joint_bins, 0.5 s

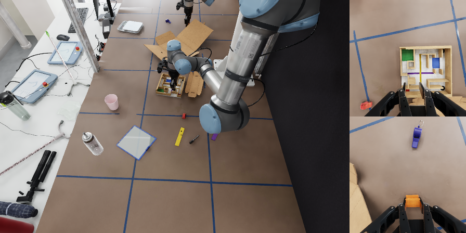R joints 40 -109 104 -48 116 77, 318 -582 23, 0 0 -100, -29 -96 0, 40. L joints -32 -117 -101 -93 -111 -55, 408 205 59, 0 0 -100, -20 -98 0, 42. Camera 372 1111 1020, 2 -57 -82, -100 -3 -1

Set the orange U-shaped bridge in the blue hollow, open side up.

135 123 141 118 132 122 0 128 128 128 128 128 128 122
